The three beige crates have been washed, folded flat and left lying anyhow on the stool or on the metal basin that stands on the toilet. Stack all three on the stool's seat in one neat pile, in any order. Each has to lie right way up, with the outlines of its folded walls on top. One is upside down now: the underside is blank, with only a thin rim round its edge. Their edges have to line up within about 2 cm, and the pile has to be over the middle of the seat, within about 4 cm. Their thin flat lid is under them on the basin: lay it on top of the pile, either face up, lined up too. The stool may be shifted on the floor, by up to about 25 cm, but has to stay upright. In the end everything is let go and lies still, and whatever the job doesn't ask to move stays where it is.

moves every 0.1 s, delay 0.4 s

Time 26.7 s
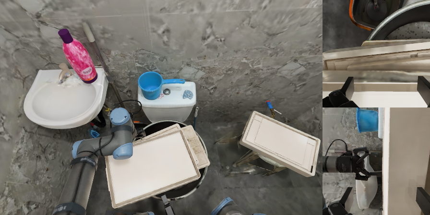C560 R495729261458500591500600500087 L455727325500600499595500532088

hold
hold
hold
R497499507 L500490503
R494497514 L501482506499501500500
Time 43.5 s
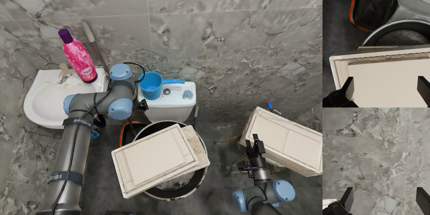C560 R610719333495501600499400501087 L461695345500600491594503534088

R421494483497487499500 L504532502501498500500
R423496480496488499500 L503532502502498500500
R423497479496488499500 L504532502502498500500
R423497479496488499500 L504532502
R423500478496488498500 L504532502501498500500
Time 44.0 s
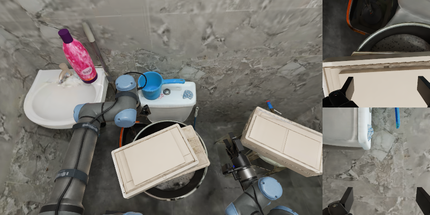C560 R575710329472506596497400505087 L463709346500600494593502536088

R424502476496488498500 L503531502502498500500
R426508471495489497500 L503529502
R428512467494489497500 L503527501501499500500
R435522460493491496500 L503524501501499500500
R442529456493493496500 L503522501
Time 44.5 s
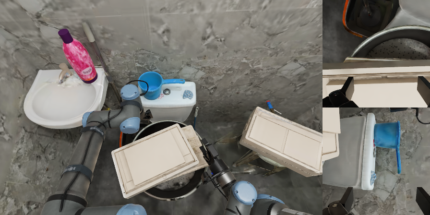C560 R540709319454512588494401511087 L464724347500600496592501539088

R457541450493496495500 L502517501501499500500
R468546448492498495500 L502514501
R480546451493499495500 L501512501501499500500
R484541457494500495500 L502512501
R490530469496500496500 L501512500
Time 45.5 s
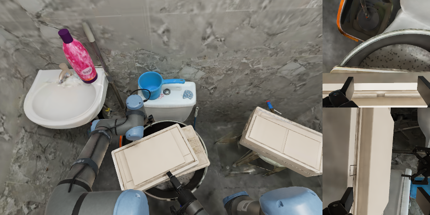C560 R503736283444535576480406528087 L466740348500600500591500542088

hold
hold
hold
R499508500 L500507500
R499516500 L500515499
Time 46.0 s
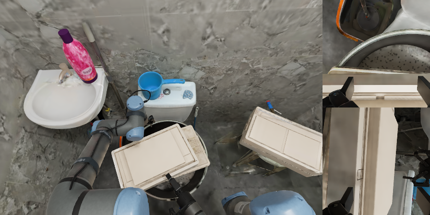C560 R502737281445536575479407529087 L466742348500600500591500542088

R499531501 L501529498
R500540502 L501538497
R499541504502500501500 L503542494
R498535506503500502500 L504539491
R496519509506500504500 L506524487
R494507511507500504500 L507510485
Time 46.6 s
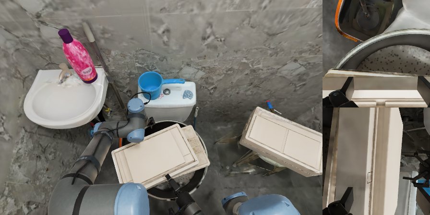C560 R502744281444536575479407529087 L466748348500600500591500542088

R496499508505500503500 L505500490
R499500504 L502498496
hold
hold
hold
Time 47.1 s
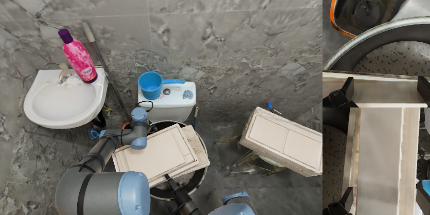C560 R499755285443527577484404521088 L469761343500600499591500542088

R499499503503500502500
R497497505506500504500
R498489505507500505500
R499482503505500503500
R499480504505501503500
R496483506505501504500
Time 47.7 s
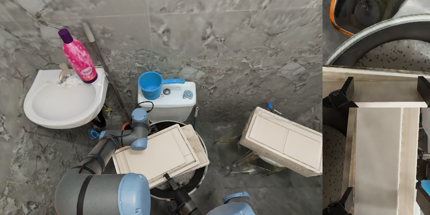C560 R499755285442525578486403520088 L469760343500600500591500542088

R496490506507501505500
R497494505507500506500
R498498502508500506500
R500499502507500505500
R500499501505500503460 L500492502
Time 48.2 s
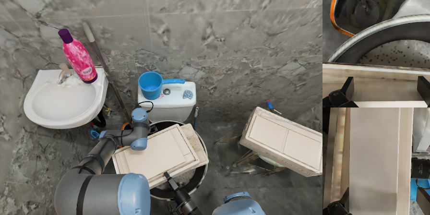C560 R498748288441513580493401510088 L469760343500600500591500542088

R500499501502500501460 L499484504
R500499500500500500460 L498471507
R500498500500500500460 L496464508
R499498500500500501460 L496466509
R499498500500500501460 L497473507
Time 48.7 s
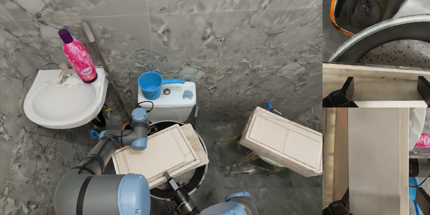C560 R497747288441501580499400501070 L469758343500600500591500542088

R499499500500500500460 L499487504
L499494502
hold
hold
hold
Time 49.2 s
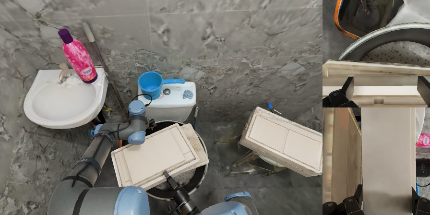C560 R497747288441502580499400501062 L468745346500600499591500542088

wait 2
R501495501 L500493500
R501489502 L500486500
R502480503 L500472501
R503475504 L500463501
R502477503 L500457501
R502482503 L500458500
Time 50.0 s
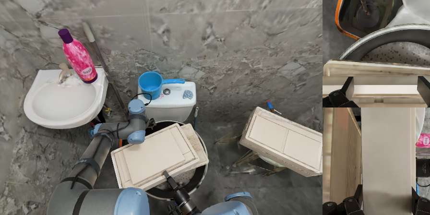C560 R497745288441502580499400501062 L468743346500600500591500542088

R500492501 L500468500
R500496501 L500476500
L500489500
L500494501
hold
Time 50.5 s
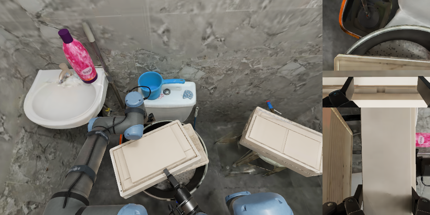C560 R498737290441502580499400501062 L468728346500600500591500542088

hold
R503492503 L500490500
R505484505500501500490 L500481500
R511466512500503501490 L498461499499501500500
R515455516500505501490 L496449499499502500500
R530448528500506501490 L491432498497504500500
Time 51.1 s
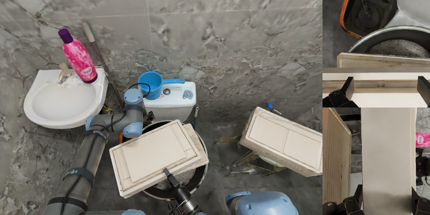C560 R498736290441502580499400501062 L468724346500600500591500542088

R541450534500506500490 L487426496495505500500
R554458542500506500490 L484421495493506500500
R556463542500506501490 L484422495494507500500
R561470541501506501490 L487430496495506500500
R562472539501505501490 L488440496495505499500
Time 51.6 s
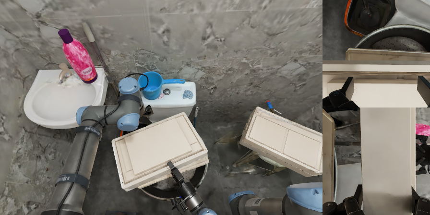C560 R506719298445501584499400501062 L466704345500600497592501539088

R568477534501505501490 L492458497496503499500
R571480530500506501490 L493469498497503499500
R575487522500506501490 L498486499
R576491518500506500490 L498494500
R578498511501506500490
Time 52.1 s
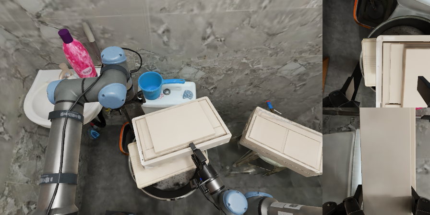C560 R532705316453501588499400500062 L459672343500599488595504531088

R579502507501506500490
R579507503501508501490
R578513500501509500490
R576519497502510500490
R576523495502511500490
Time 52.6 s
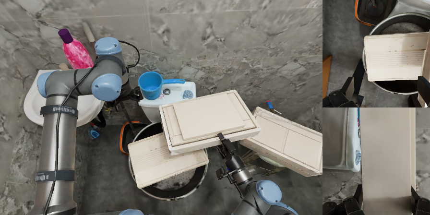C560 R566701325462500592500400500062 L458666343500599486596504529088

R575527492502512500490
R574529491502513500490
R572533489502514500490
R571535488502515500490
R570536487502515500490
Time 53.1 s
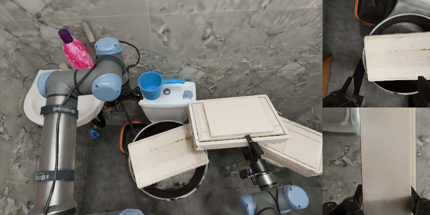C560 R601708325476498597500400498062 L458666343500599486596504529088

R571536486503515499490
R570536486503515499490
R570536487503515499490
R570536488503515500490
R569536487503514500490
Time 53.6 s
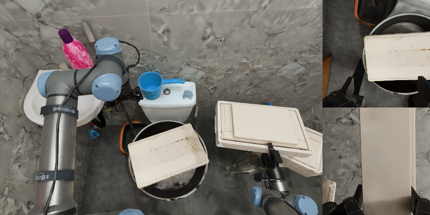C560 R634723321498496600499400496062 L458666343500599486596504529088

R561531488502513500490
R553527490502511499490
R538519493502508499490
R531514495502506499490
R515506497501503500490
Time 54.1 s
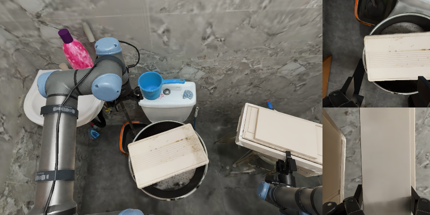C560 R669741314523491597496400492062 L458666343500599486596504529088

R507502499
hold
hold
hold
R499506500
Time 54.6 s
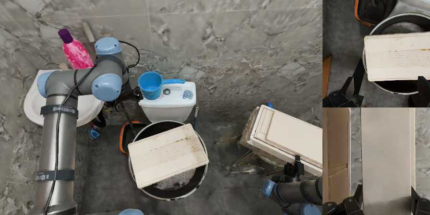C560 R681747312531490594495401491062 L458666343500599486596504529088

R500514500
R500522500
R501523501
R500523500
R500521500
R500518500
R501516501
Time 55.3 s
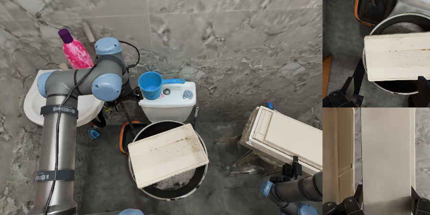C560 R680753312531489594495401491062 L458666343500599486596504529088

R500510500
R500505500
hold
hold
R500501499499499500518
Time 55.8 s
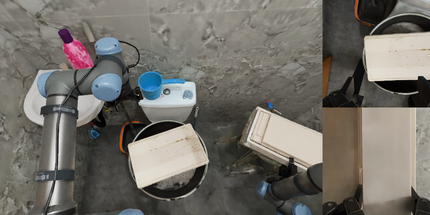C560 R680761312531489594495401490062 L458666343500599486596504529088

R500501499499499500518
R498501493498500501518
R496501488497500502511
R492501479495500503500
R491501474494500504500
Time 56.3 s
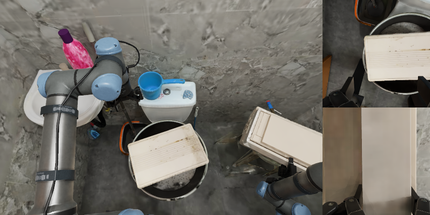C560 R680762312531489595495401491064 L458666343500599486596504529088

R491501476494500504500
R494501481495500503500
R497500490497499501500
R498500495
hold
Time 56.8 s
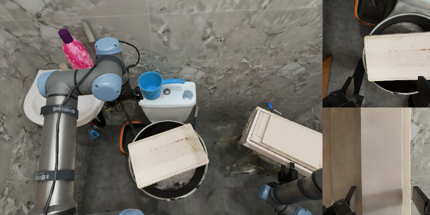C560 R678762305531496595498400497079 L458666343500599486596504529088

hold
hold
R495495503
R491490506
R482480512
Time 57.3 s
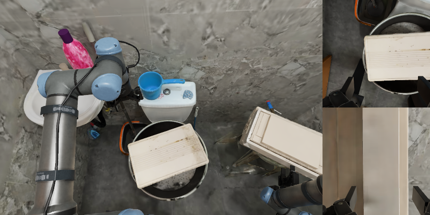C560 R677762301531500595500400500079 L458666343500599486596504529088

R477474516
R482477520
R492484521
R504494521
R509497522
R513500522
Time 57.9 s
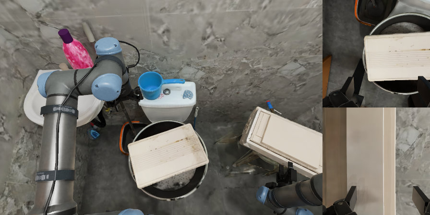C560 R671755306531500595500400500079 L458666343500599486596504529088

R513500521
R511501518
R510501516
R506502509
R503502504
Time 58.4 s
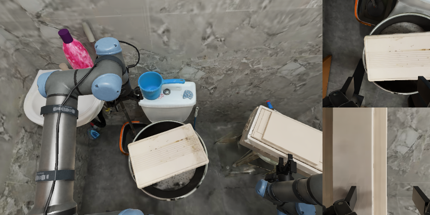C560 R673752316531500595500400500079 L458666343500599486596504529088

R500502500
hold
hold
hold
R498497492
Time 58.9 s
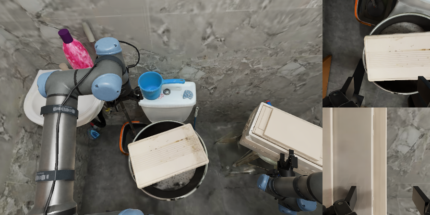C560 R676752321531500595500400500079 L458666343500599486596504529088

R495492485
R480480484500498500500
R466471490501496500500
R448464506500491500500
R440464518500489500500
R434462527500487500507
R433463526501488500507
R433463526500488500508
R432464525500487500500
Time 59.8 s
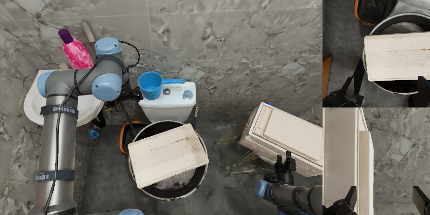C560 R659740319522500598500400500079 L458666343500599486596504529088

R430466522500487500500
R428468519500487500500
R424473513499487499500
R423477509498487499500
R421482503498486499500
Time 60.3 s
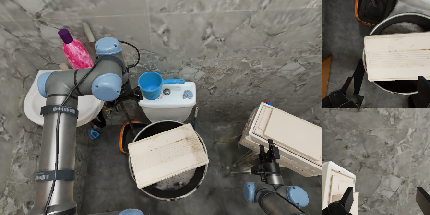C560 R628724330502501600500400501087 L458666343500599486596504529088

R421485500498487500500
R421491493498487499500
R420495489497487499500
R421500484496487498500
R422502482496487499500
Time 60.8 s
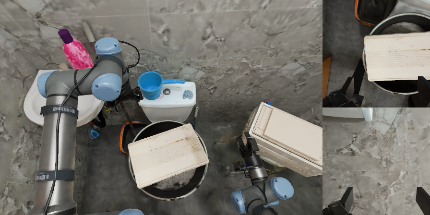C560 R597715333484503599499400503087 L458666343500599486596504529088

R422502481497488499500
R422503481497488499500
R422504479495488498500
R423507477494489498500
R425513473491490496500
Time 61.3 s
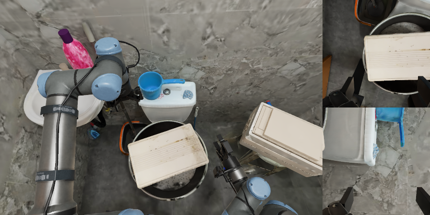C560 R561714327464509593496400508087 L458666343500599486596504529088

R428519469489492495500
R445532461482497491500
R459542454477502489500
R482547455476506487500
R493545459478508487500
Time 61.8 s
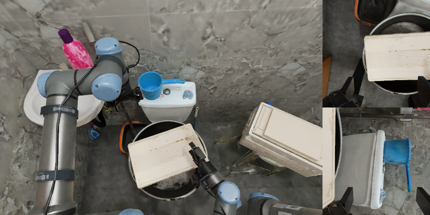C560 R523719315449522583488402518087 L458666343500599486596504529088

R503534470483507490500
R501524478488505493500
R501511490494502497500
R499505495
hold
